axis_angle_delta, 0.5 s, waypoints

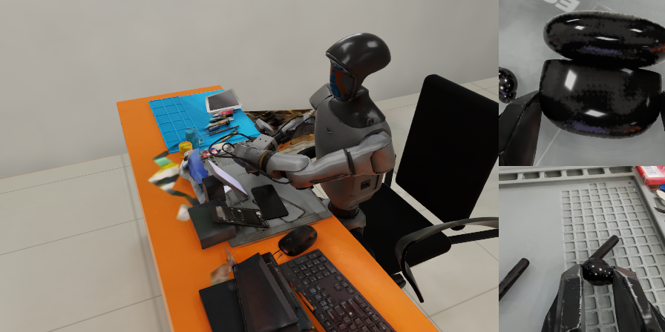R 183 -269 12, 90 -6 -43, -8 -100 -1, 15. L 165 -159 16, -56 -36 -74, -55 84 1, 59. Camera 552 701 723, -29 -75 -59, -93 36 0

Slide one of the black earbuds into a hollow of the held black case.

right position: -0.2 0.3 1.4; rotation: -0.14 0.41 0.90 2.9; gripper: 0.0
left position: -0.1 -0.2 1.7; rotation: -0.53 0.65 0.54 3.7; gripper: 4.8
